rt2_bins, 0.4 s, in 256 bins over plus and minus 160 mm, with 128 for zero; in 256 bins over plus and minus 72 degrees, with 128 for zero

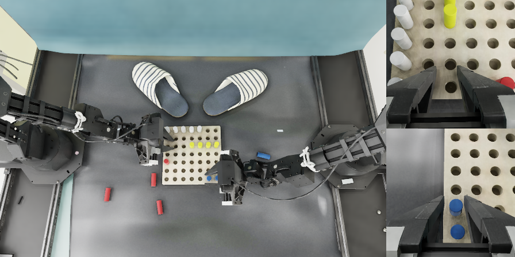R -82 -36 41, -1 75 -66, 100 3 1, 21. L 27 89 29, 2 -70 -71, -100 -3 0, 22. Camera -156 2 783, 30 2 -95, 2 -100 -1

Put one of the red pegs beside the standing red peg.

0 153 121 148 132 130 128 169 117 138 167 122 140 139 168
